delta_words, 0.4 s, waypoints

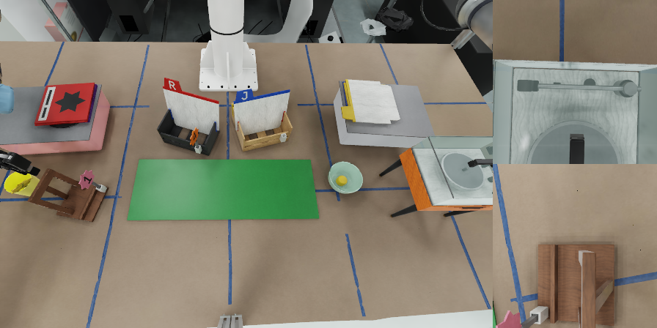R -590 618 255, 25 97 -5, -95 25 17, 38. L 646 458 256, 0 100 0, 2 0 -100, 36. Camera 801, 4 91 42, 100 -4 0

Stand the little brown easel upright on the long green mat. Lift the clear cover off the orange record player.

R right 13 down 42 near 1 tipaway 0 open 1 L right 1 down 48 tipright 1 close 1
